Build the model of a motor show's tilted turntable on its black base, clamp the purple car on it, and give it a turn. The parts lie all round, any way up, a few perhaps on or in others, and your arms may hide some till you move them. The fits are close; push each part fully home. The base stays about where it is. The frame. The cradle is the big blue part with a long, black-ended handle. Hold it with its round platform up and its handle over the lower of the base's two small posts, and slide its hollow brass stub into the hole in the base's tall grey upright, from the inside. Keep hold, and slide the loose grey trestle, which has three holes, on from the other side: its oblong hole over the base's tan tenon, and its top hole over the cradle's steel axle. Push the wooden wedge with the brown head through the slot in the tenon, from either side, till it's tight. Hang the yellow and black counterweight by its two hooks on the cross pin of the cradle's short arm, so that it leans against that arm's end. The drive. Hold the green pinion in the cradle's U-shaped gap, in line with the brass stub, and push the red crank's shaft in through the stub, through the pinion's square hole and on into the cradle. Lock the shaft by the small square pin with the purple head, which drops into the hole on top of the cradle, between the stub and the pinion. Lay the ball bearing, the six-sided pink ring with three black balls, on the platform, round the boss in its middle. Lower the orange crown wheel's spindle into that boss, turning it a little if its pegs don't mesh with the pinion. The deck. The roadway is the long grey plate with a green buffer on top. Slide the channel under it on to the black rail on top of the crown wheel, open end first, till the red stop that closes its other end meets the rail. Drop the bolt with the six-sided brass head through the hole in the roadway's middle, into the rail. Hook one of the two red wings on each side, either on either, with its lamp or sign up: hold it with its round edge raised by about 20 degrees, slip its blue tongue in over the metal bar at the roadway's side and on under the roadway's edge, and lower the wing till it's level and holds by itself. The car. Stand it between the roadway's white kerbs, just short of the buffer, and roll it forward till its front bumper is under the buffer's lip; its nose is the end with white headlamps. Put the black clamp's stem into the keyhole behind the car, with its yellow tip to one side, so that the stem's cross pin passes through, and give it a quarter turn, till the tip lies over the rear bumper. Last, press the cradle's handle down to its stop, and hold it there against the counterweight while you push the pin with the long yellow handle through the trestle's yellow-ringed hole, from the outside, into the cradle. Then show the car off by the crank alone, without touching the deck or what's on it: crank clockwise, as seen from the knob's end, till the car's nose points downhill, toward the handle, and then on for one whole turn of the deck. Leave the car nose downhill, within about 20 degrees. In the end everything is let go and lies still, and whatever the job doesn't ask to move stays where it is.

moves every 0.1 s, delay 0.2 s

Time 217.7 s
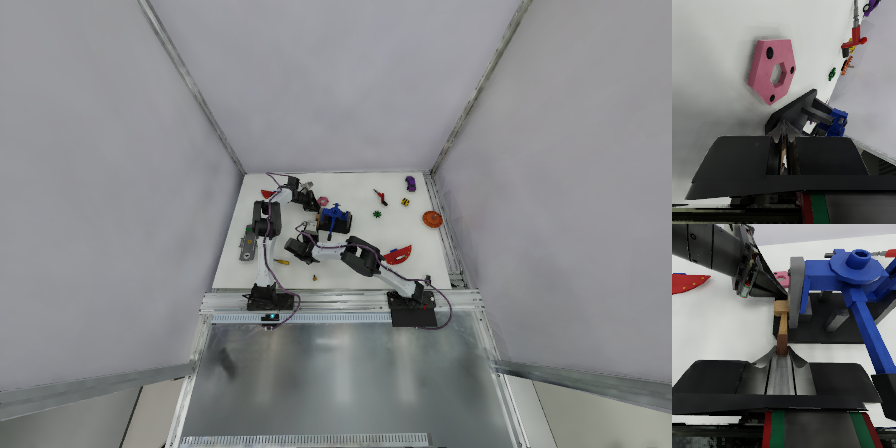C561 R469734372518526595598501481016 L477738404580559512559420501000

L498506500500500503500
L498506500500500503500
L498506500500500503500
L498506500500500503500
L498506500500500503500
L498506500500500503500
R501500502501500499490 L498506500500500503500
R502499504 L498506500500500503500
R502500505 L498506500500500503500
R503501506 L498506500500500503500
R503501507 L498506500500500503500
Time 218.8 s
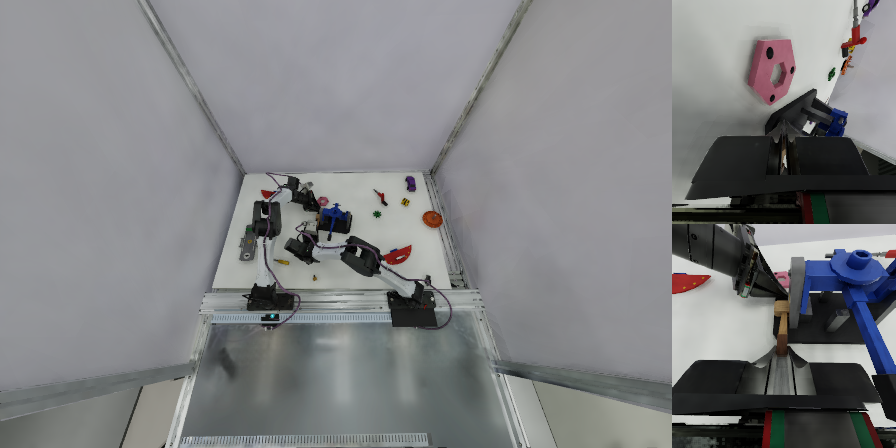C561 R469734373518526595598500482016 L477738404580559512559419501000

R503502509 L498506500500500503500
R503501510 L498506500500500503500
R504500512 L498506500500500503500
R503500511 L498506500500500503500
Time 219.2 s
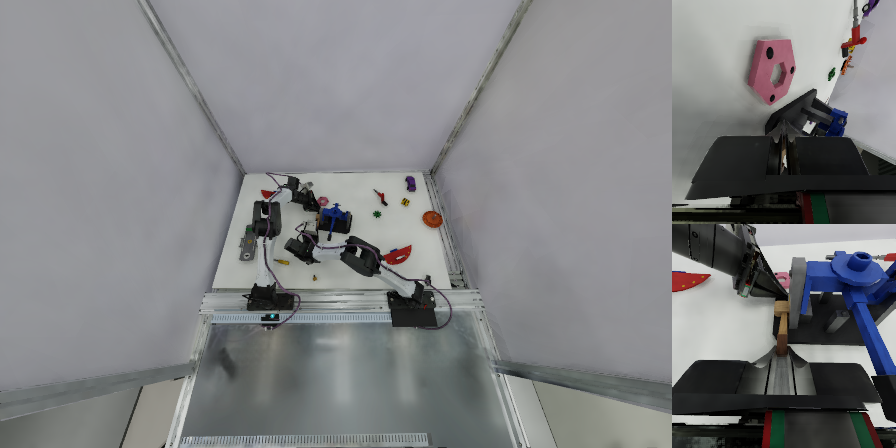C561 R469734373518525595598499482016 L477738404580559512559419501000

R503500511 L498506500500500503500
R502500506 L498506500500500503500
R500501502 L498506500500500503500
L498506500500500503500
